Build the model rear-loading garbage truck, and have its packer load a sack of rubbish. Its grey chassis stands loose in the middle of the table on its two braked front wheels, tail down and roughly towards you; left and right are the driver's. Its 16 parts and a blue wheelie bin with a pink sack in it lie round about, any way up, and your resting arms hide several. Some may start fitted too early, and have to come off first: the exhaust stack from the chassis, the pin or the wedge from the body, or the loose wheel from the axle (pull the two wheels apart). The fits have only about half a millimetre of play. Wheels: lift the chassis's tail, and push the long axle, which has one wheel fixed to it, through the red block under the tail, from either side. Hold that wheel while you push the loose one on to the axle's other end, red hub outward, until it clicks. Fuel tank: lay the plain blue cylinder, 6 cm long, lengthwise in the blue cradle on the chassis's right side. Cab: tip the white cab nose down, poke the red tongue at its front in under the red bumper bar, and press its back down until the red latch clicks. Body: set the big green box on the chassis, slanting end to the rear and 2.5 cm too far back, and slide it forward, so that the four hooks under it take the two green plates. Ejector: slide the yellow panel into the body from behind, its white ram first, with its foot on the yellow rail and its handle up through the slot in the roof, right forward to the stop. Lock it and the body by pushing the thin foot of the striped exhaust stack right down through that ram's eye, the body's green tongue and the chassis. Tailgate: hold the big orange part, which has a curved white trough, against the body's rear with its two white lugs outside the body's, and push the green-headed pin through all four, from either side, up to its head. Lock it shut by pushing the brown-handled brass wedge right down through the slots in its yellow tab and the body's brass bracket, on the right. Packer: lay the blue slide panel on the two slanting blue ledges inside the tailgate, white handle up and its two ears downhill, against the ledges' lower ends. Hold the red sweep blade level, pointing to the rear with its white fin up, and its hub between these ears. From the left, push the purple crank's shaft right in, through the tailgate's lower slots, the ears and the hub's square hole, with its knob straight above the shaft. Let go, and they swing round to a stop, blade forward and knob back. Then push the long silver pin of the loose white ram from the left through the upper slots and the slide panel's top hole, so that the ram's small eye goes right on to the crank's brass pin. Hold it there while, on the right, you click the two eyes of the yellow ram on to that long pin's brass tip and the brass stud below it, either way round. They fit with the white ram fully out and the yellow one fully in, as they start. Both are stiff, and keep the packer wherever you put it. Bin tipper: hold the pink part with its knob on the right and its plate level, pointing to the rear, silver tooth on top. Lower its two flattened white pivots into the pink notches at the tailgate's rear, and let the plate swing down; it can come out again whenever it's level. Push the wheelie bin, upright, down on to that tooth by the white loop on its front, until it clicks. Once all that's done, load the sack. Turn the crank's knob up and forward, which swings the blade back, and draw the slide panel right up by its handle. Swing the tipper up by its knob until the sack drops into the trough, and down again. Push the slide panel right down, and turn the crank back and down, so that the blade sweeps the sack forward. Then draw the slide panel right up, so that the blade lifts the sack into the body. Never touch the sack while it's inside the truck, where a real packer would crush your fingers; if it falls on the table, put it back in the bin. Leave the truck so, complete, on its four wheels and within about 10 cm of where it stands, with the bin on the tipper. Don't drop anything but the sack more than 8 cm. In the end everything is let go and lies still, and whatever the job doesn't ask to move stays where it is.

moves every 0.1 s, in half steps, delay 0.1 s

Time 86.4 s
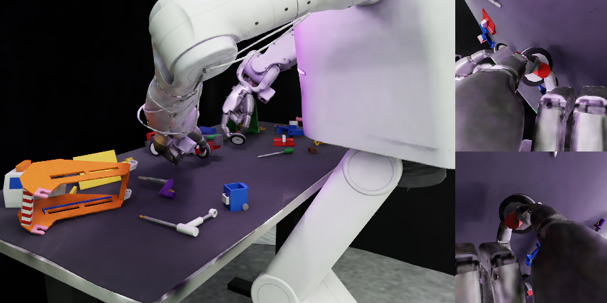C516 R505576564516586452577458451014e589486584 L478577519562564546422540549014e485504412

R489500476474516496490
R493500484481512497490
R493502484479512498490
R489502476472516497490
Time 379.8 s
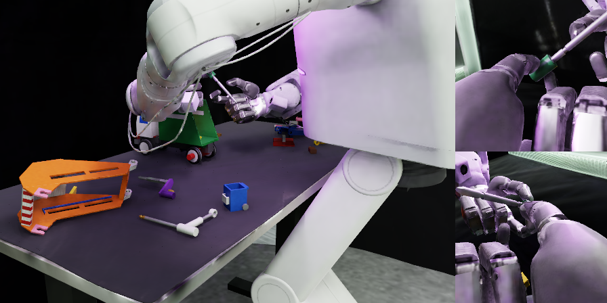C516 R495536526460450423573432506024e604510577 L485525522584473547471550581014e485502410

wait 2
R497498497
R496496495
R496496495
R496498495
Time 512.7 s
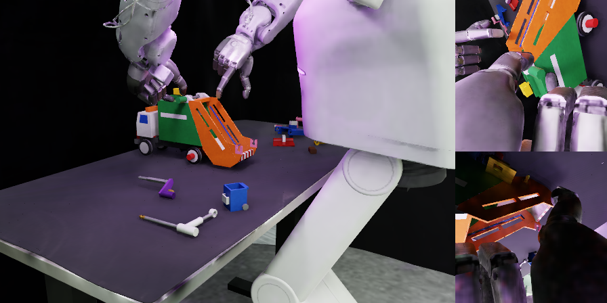C516 R499542545483599501575512565091e575440570 L466539509561565545421546542026e481458410

R509502511496508502500 L501504488500500489500
R514502518494510501500 L502504484500500485500
R517502523491512500500 L503506481500498485500
R516502521492514501500 L503508481500498485500
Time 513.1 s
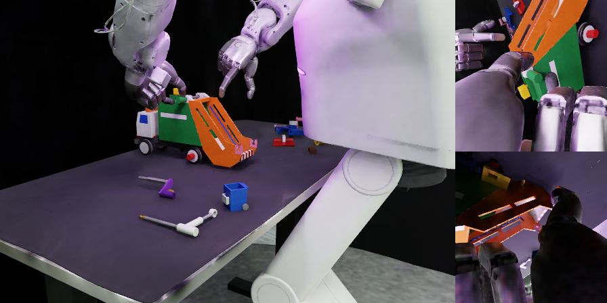C516 R502543549483599498580514559091e579441572 L466540506567559545426553541026e481459409

R518502521494514501500 L503506481500500485500
R509500511496508500500 L501504488500500491500
R507502512494508501500 L501504488500498491500
R514504518494510501500 L503506483499498487500
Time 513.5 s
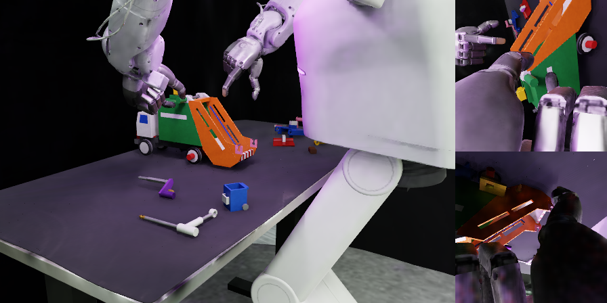C516 R505543552483598496584517552091e583442575 L466541503572553545430559541026e481461407

R518504521494512501500 L503506481500500485500
R516502521492514501500 L503506481500500485500
R516502521491514500500 L503506481500500485500
R508502514496508500500 L502504490500500491500
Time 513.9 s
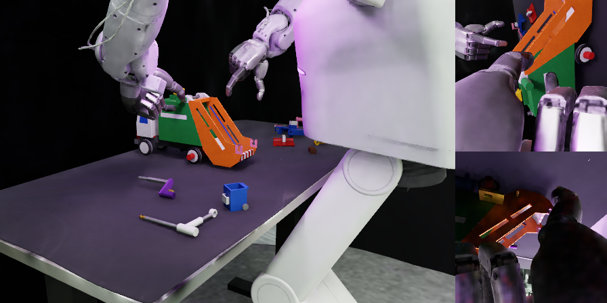C516 R509544557483598492588519543091e588443577 L467543499577545545437567541026e481462407

R510502513496508500500
R514504518494510501500
R516504521492512501500
R516504521492514501500
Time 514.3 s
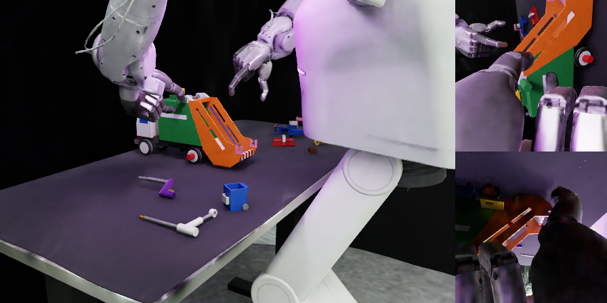C516 R512545561482598490591520536091e591444579 L467543498577544545438567541026e481463406

R516504521492514501500
R509500511496508500500
R509502511496508500500
R514504518494510501500
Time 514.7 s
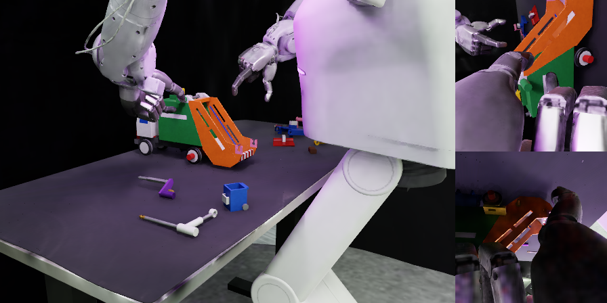C516 R514546564481597487594522528091e596446581 L467543499578544545438567541026e481463406

R516504521492512501500
R516504521492514501500
R516504521492514501500
R510502513496508500500
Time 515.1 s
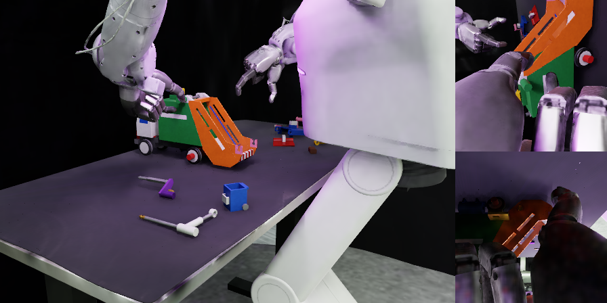C516 R518547569479596483596523518091e600447582 L467543499578544545438567541026e481463406

R510502513496508500500
R513504519494512501500
R516506521492512501500
R516506521492512501500
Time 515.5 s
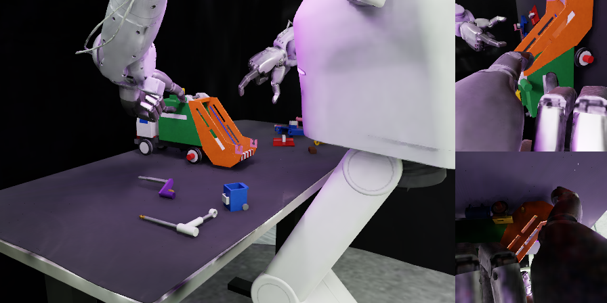C516 R521548572478596481597524510091e604449583 L467543499578544545438567541026e481463406

R516506521493512499500
R510502513496508500500
R510504513496508500500
R514506518494512501500
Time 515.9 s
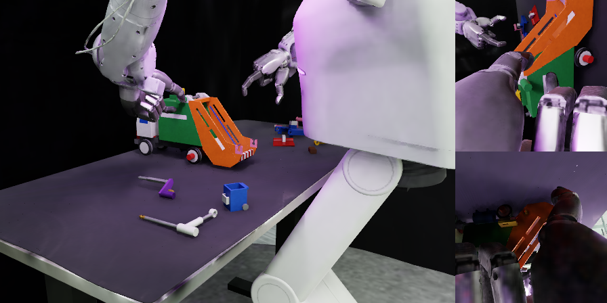C516 R524549576477595479597524502091e608451584 L467543499578544545438567541026e481463406

R516506521492514501500
R516506521492514501500
R516506521494512501500
R511502515496508500500
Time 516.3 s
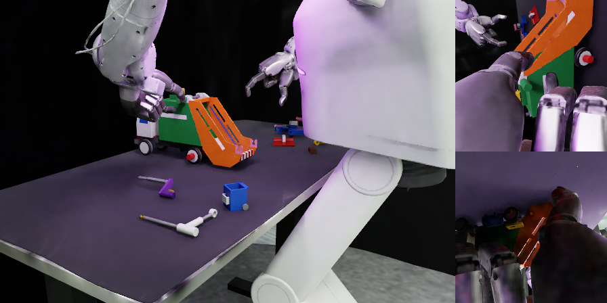C516 R527551580475594476597524492091e612453585 L467543499578544545438567541026e481463406

R511504515494508501500
R514506518494512501500
R515508520494512501500
R514506522494512501500
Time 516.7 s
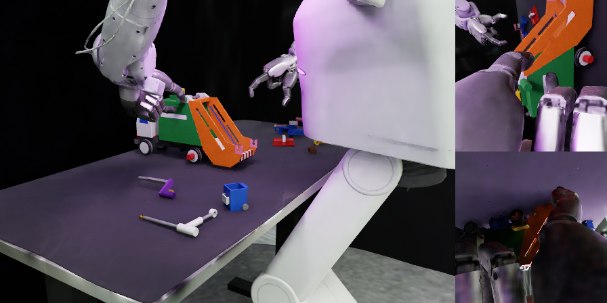C516 R530552584473593474596523484091e615455585 L467543499578544545438567541026e481463406

R516506521492514501500
R513504514494510501500
R513504514496508500500
R514506518494510501500
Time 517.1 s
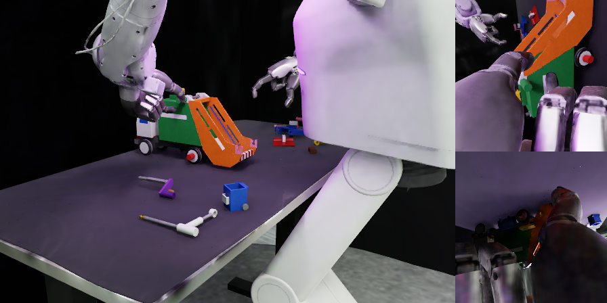C516 R533554587471592472594522475091e618457585 L467543499578544545438567541026e481463406

R516508521494512501500
R516508521493512499500
R516508521493514499500
R511506515496510500500
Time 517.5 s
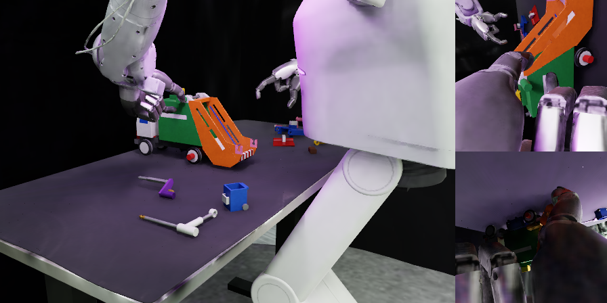C516 R537555592469590470592521466091e621459585 L467543499578544545438567541026e481463406

R511506515494508501500
R514508518494510501500
R517508519494512501500
R516508521494514501500
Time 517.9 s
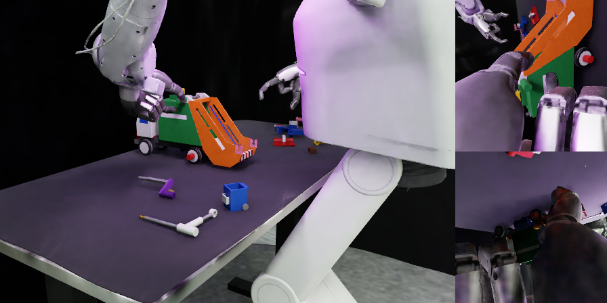C516 R540557595466589469589519459091e624461585 L467543499578544545438567541026e481463406

R516508521494514501500
R511506515494508501500
R511506515494508501500
R514508518494512501500
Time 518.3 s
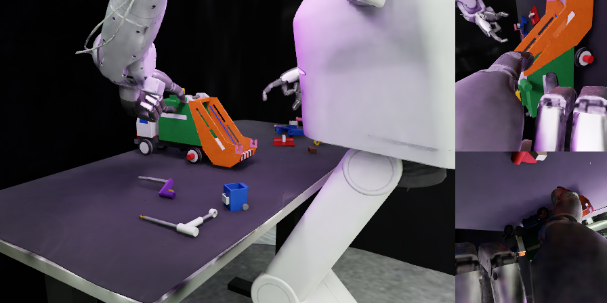C516 R543558599464587468585517451091e627463585 L467543499578544545438567541026e481463406

R518510521493512499500
R516510521493512499500
R515508520494512501500e521518497
R513506514496508500500e520516496
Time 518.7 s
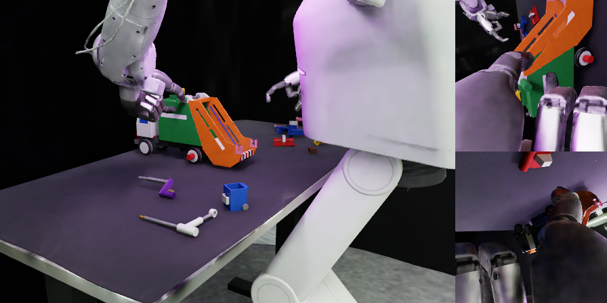C516 R546560604461586467581515443091e629465585 L467543499578544545438567541026e481463406

R514508516496510500500
R513508519494512501500
R515510520492512501500
R517510519494512501500
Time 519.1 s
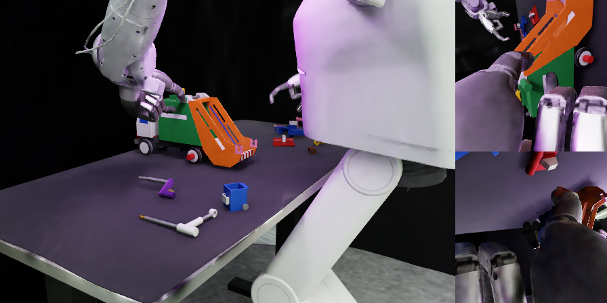C516 R549562607458584466576512436091e631467584 L467543499578544545438567541026e481463406

R518510521494512501500
R512506517494510501500
R511508515496508500500
R514510518494510501500
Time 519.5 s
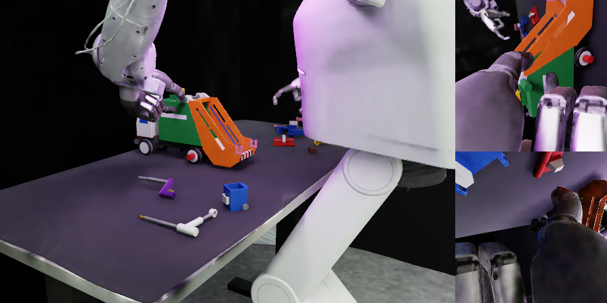C516 R552564611456583466571509430091e632469584 L467543499578544545438567541026e481463406

R514510518493512499500e510514498
R514510518495510498500e512514497
R514510518496510500500
R511508515494510501500
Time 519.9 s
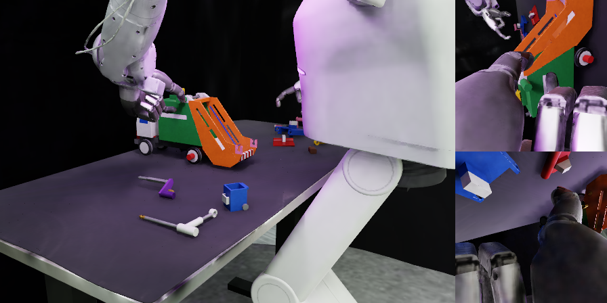C516 R555566615453582466565506424091e633471584 L467543499578544545438567541026e481463406

R509506509496506502500
R508506508498506501500
R507506510497506499500
R506504513496506500500
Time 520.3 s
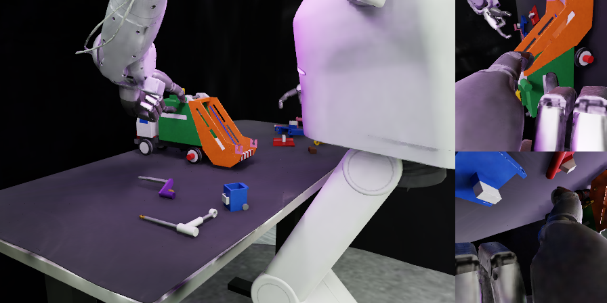C516 R557567617452581466561504421091e633471584 L467543499578544545438567541026e481463406

R506504508496504502500
R505506507498504501500
R503504507498504501500e509508496
R503502507498504501500e512510497
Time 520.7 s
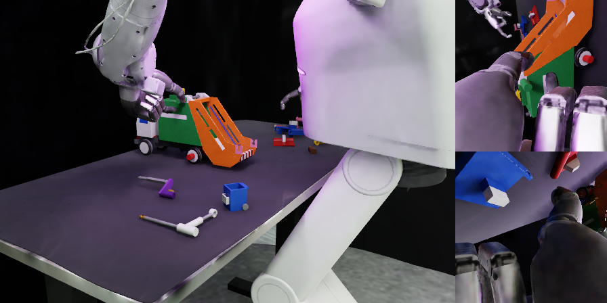C516 R558568619450580466559503420091e632472584 L467543499578544545438567541026e481463406

R510506507497506499500
R505504507
R504502505498504501500
R502502505
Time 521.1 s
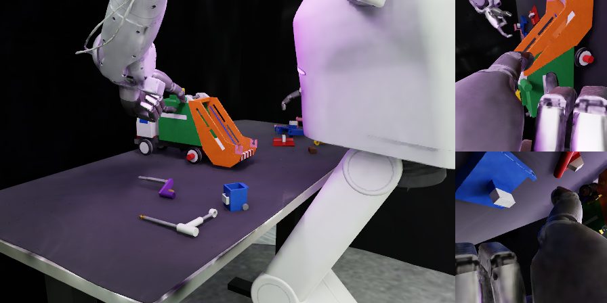C516 R559569620449579466557501418091e633473584 L467543499578544545438567541026e481463406

R502502505498502501500
R502502505497504499500
R502502505
R502502505
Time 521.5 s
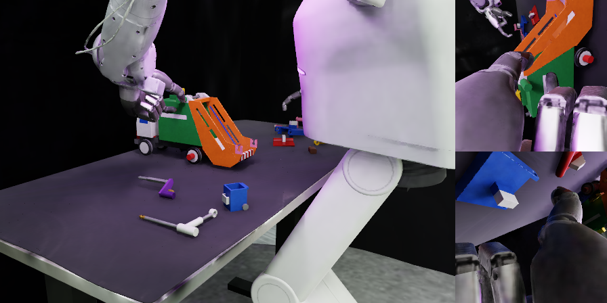C516 R560570621449579466555500417091e633474584 L467543499578544545438567541026e481463406

R504502505498504501500
R502502505e507508497
R502502505
R505504502
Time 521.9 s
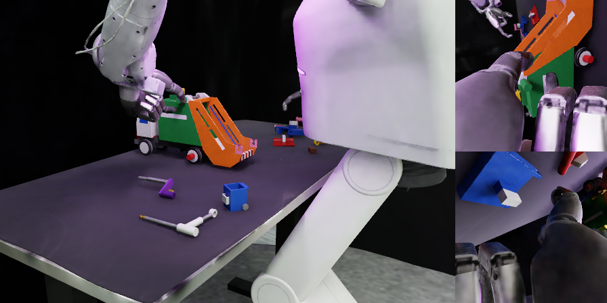C516 R561570622448579466554499416091e633474584 L467543499578544545438567541026e481463406

hold
hold
hold
R497502499500502500460
R496504500500500500460
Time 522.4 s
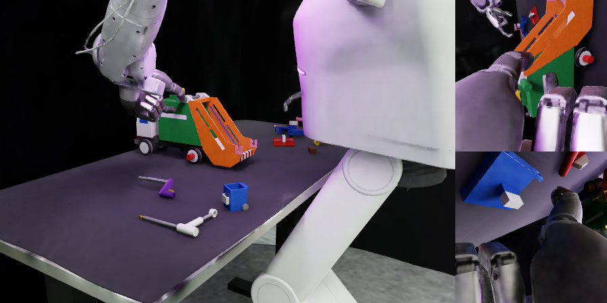C516 R561571622448579466553499415070e633475584 L467543499578544545438567541026e481463406

R495504498500500500465
R495504498500500500484
R496504500500500500493
R495504498
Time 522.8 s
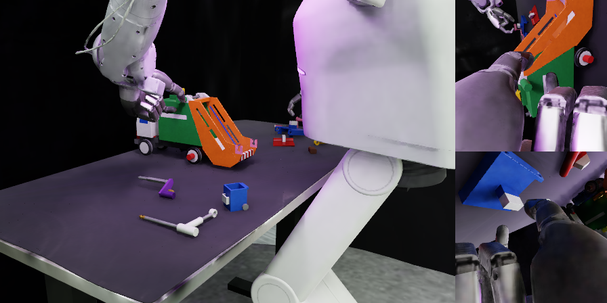C516 R560571621448579466553499415033e632475584 L467543499578544545438567541026e481463406

R497506497
R497506497
R495506498
R496504500503498501500
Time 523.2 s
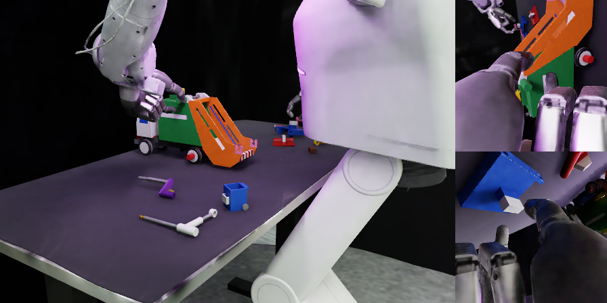C516 R559573621448579466553499415033e631476584 L467543499578544545438567541026e481463406

R496504500e505510498
R497504497e507510497
R501508497
R497506497
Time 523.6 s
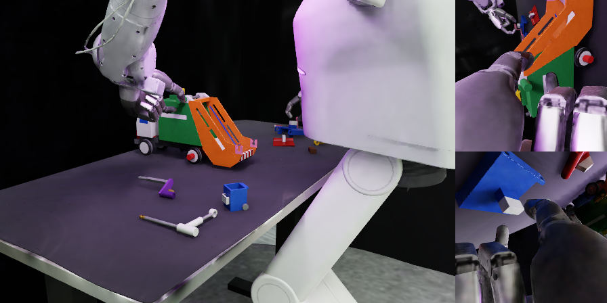C516 R558573621448579466554500416033e631477584 L467543499578544545438567541026e481463406

R497506497
R497506499
R497506499
R495506498
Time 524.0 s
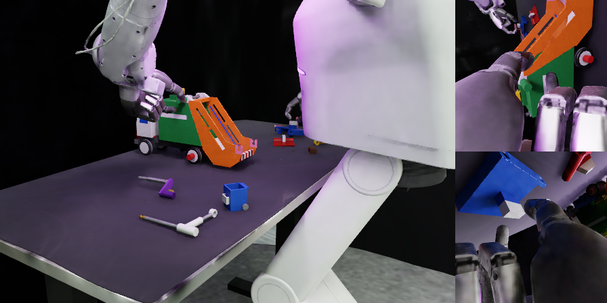C516 R558575620448579466554500416033e630477585 L467543499578544545438567541026e481463406

R495504498
R497504497
R497504497
R497506497
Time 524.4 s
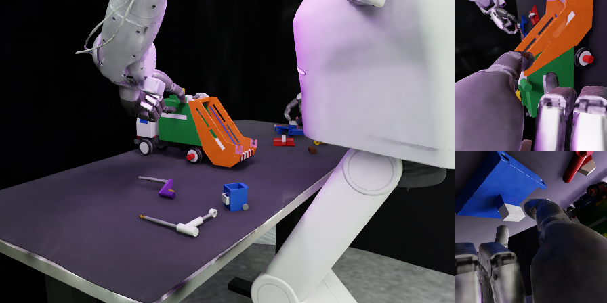C516 R557576619448579466554500416033e629478585 L467543499578544545438567541026e481463406

R496506500e505510498
R496504500e507510497
R503508497
R498506496
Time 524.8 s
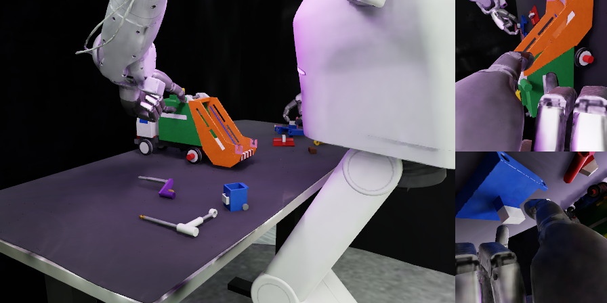C516 R556577619448579466554500416033e629479585 L467543499578544545438567541026e481463406

R497506497
R497504499
hold
hold
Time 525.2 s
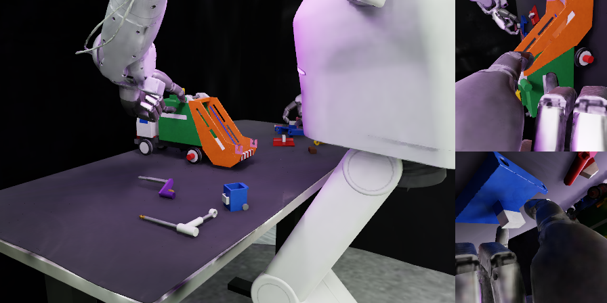C516 R556577619448579466554500416033e629480585 L467543499578544545438567541026e481463406

hold
R501500502500502500466
R501500502500500500466
R500500500500500500493
R499500498500500500493
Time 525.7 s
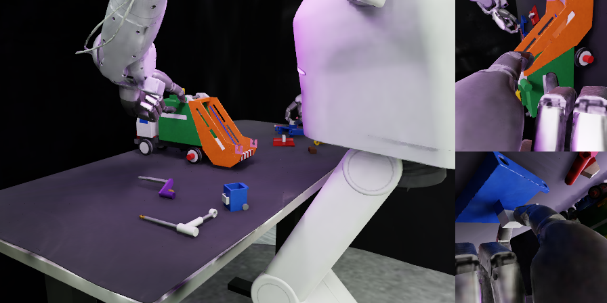C516 R556578619448579467554500416009e629479585 L467543499578544545438567541026e481463406

R500500500500500500493
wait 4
R500478500
R500456500
R495464493502496499493
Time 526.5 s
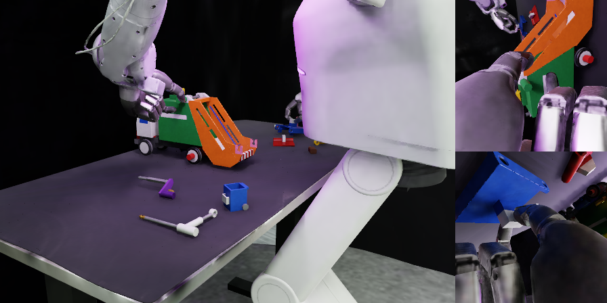C516 R555573619448579466554500416009e631478584 L467543499578544545438567541026e481463406

R493480484501490497493
R490486478501488497493
R490488478503488497493
R490488478503486497493
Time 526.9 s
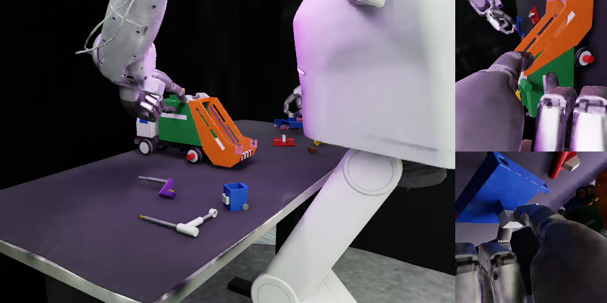C516 R553570614453580463561500421009e635476583 L467543499578544545438567541026e481463406

R493492490502492499493
R493494488502492499493
R490494478501488497493
R489494476503486497493
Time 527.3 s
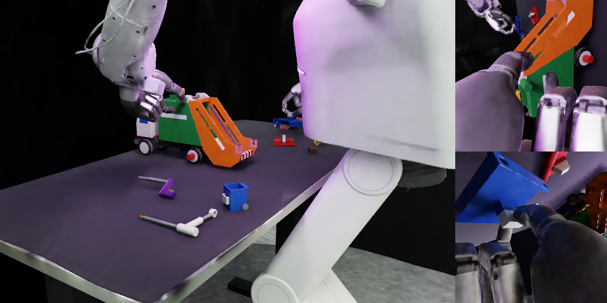C516 R552568610458582460568499426009e635475583 L467543499578544545438567541026e481463406

R489494476503486497493
R488494477503486497493
R492496486501492497493
R493496484501492497493
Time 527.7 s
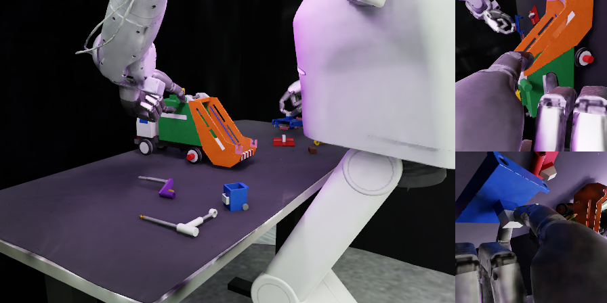C516 R550567606463583458574499433009e635475583 L467543499578544545438567541026e481463406

R490496478504488498493
R488494477504486498493
R487494475503486497493
R487494475503486497493
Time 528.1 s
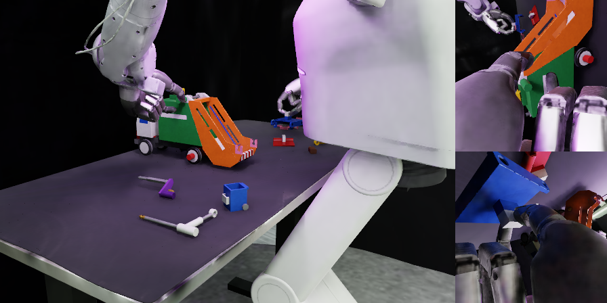C516 R548566601469585457580499440009e634474583 L467543499578544545438567541026e481463406

R492496486502492499493
R494496485504490498493
R490496478505486498493
R487494475504486498493
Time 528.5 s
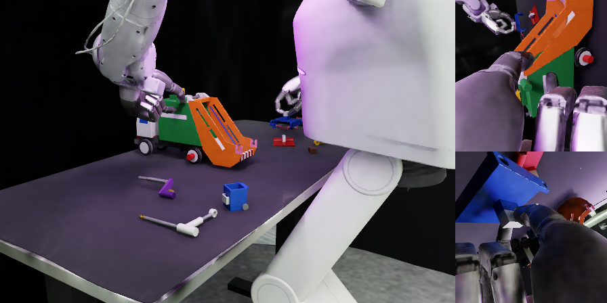C516 R546565597474586457585499448009e633474584 L467543499578544545438567541026e481463406

R487494475503486497493
R487494475505486498493
R492496486504492498493e502504499
R494496485504492498493
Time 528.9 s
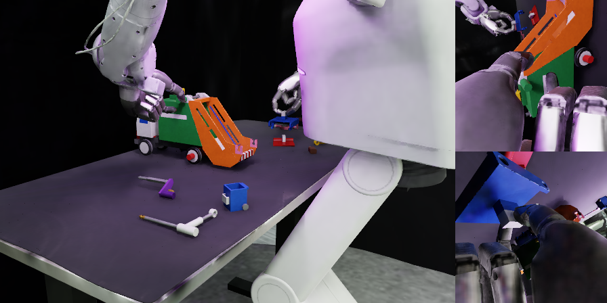C516 R543564593479588457589499455009e632473584 L467543499578544545438567541026e481463406

R495498478505488498493
R488494477505486498493
R488494477505486498493
R487494475506486499493
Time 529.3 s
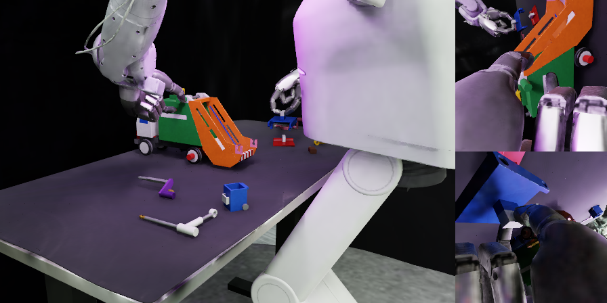C516 R542563587485590459593499464009e631473584 L467543499578544545438567541026e481463406

R487494475506488499493
R489494476508488499493
R489494476508486499493
R487494475508486499493
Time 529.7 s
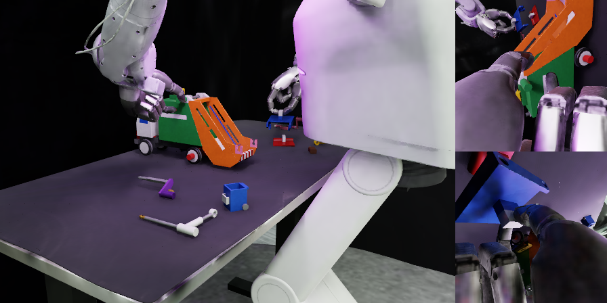C516 R539562582490592462597500474009e630473585 L467543499578544545438567541026e481463406

R488494477506486499493
R488494477506486499493
R487494475508486499493
R487494475509488500493
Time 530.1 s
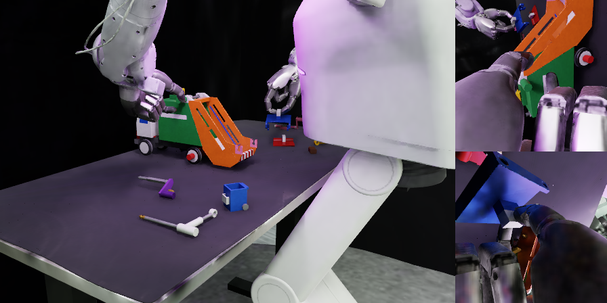C516 R537561577495594467599500484009e627472585 L467543499578544545438567541026e481463406

R489494476509488500493
R490494478508488499493
R488494479508488499493
R488494477509486500493
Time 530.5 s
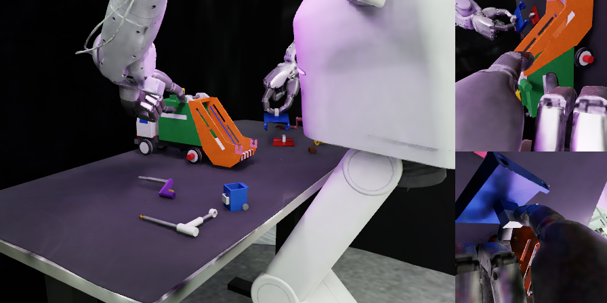C516 R535560572498596472600500493009e625471586 L467543499578544545438567541026e481463406

R487494475509486500493
R487494475509486500493
R488496479509488500493
R488496479509488500493
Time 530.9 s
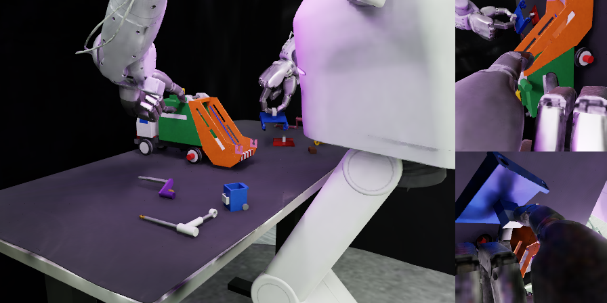C516 R532559567500598478600501503009e622470587 L467543499578544545438567541026e481463406

R489494476510488502493
R489494474510488502493
R487494475509486500493
R488494479507488501493
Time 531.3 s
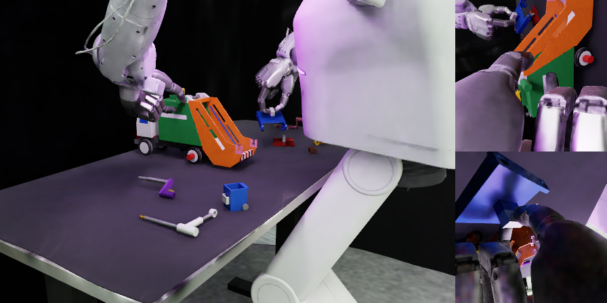C516 R530558562501599485599501513009e619469587 L467543499578544545438567541026e481463406

R490494478508488503493
R489494476510488502493
R487494475512488501493
R487494475512486501493
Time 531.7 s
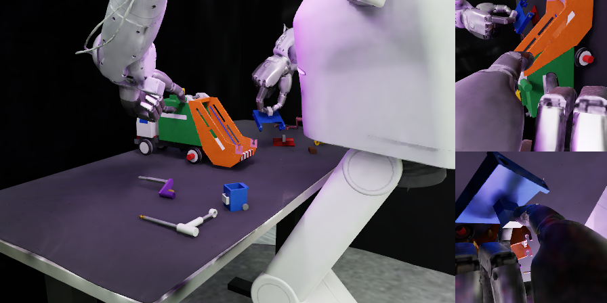C516 R528557557501600492598501522009e615468587 L467543499578544545438567541026e481463406

R488496479508488503493
R489496481508490503493
R489494476511488504493
R489494474511488504493
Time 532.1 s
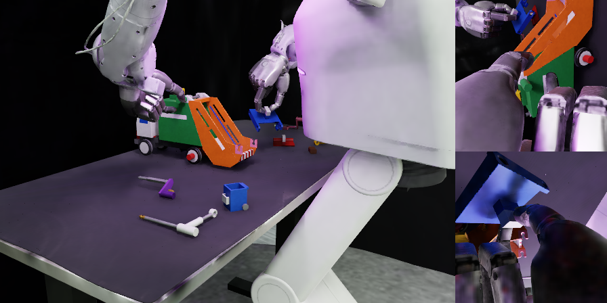C516 R525556552499600499595501531009e611466587 L467543499578544545438567541026e481463406

R487494475510488502493
R489494481508490503493
R488494479509488505493
R488496477511488504493
